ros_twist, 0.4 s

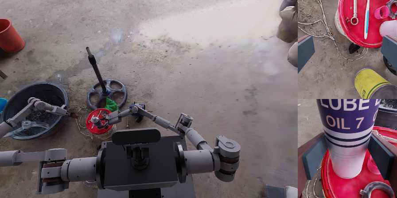R 386 329 319, -8 89 -45, 100 9 -1, 51. L 421 499 396, 11 -32 -94, -31 -91 27, 77. Camera -132 -42 1502, 51 -1 -86, -6 -100 -2

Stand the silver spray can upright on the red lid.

right_twist: {linear: {x: -0.001, y: 0.003, z: -0.027}, angular: {x: 0.00, y: 0.00, z: 0.00}}
right_gripper: {position: 0.034}
left_twist: {linear: {x: 0.000, y: 0.000, z: 0.000}, angular: {x: 0.00, y: 0.00, z: 0.00}}
left_gripper: {position: 0.078}
